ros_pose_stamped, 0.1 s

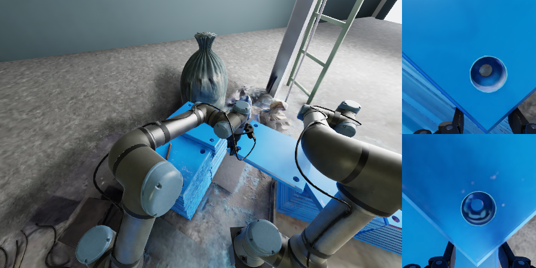R 435 -754 477, -1 4 -100, 99 12 -1, 50. L 438 -259 483, -1 0 -100, -99 -13 1, 52. Camera -126 -62 1236, 68 -3 -73, -4 -100 1
right_pose: {position: {x: 0.4352, y: -0.7541, z: 0.4775}, orientation: {x: -0.664, y: -0.748, z: -0.010, w: 0.019}}
right_gripper: {position: 0.0504}
left_pose: {position: {x: 0.4379, y: -0.2588, z: 0.4834}, orientation: {x: 0.752, y: -0.660, z: -0.006, w: 0.003}}
left_gripper: {position: 0.0515}

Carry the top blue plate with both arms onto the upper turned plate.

right_pose: {position: {x: 0.4270, y: -0.7642, z: 0.4755}, orientation: {x: -0.664, y: -0.748, z: -0.014, w: 0.021}}
right_gripper: {position: 0.0202}
left_pose: {position: {x: 0.4295, y: -0.2769, z: 0.4864}, orientation: {x: 0.750, y: -0.661, z: 0.002, w: 0.006}}
left_gripper: {position: 0.0198}
